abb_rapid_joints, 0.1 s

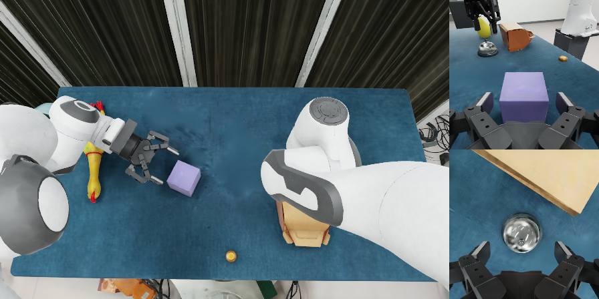R joints 8 13 2 -136 0 150 113, 499 -159 84, 0 1 -100, -53 85 1, 85. L joints 16 41 -1 -106 -47 91 108, 489 187 80, -35 -86 -38, -93 38 1, 85. Camera 215 13 890, 38 2 -92, 4 -100 0
T_ROB_R: MoveAbsJ [8.4,13.5,1.6,-136.3,-0.4,149.8,113.4], vmax, fine, tool0;
T_ROB_R: g_MoveTo 84.6;
T_ROB_L: MoveAbsJ [16.0,41.2,-1.1,-105.7,-47.1,90.8,108.4], vmax, fine, tool0;
T_ROB_L: g_MoveTo 84.7;

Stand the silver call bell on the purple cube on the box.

T_ROB_R: MoveAbsJ [8.4,19.0,1.5,-135.4,-0.7,154.6,113.5], vmax, fine, tool0;
T_ROB_R: g_MoveTo 85.0;
T_ROB_L: MoveAbsJ [14.9,43.1,-1.7,-106.9,-48.4,94.1,110.1], vmax, fine, tool0;
T_ROB_L: g_MoveTo 85.0;
